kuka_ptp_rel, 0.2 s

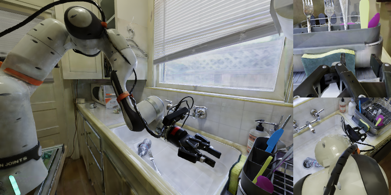R joints 15 35 -29 -120 -104 122 -16, 578 -335 309, 28 -95 -13, -96 -27 -10, 42. Camera 240 -533 566, 44 88 -18, 90 -44 0

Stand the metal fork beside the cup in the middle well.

PTP_REL {A1 -2.24, A2 -2.74, A3 2.91, A4 -0.36, A5 8.04, A6 9.66, A7 -4.04}
GRIP(41.8)
